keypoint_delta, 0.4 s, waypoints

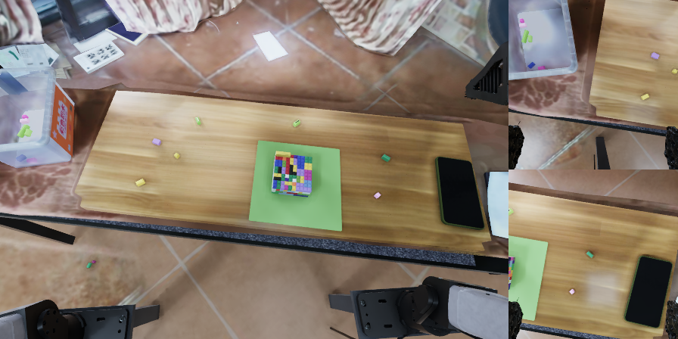R 339 259 237, -4 90 43, 100 1 5, 94. L -364 252 198, -1 89 46, 100 -1 4, 94. Camera 550, 3 91 41, 100 -3 0

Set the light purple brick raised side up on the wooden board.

R499565489551515454426513470 L534545563451519442565517458
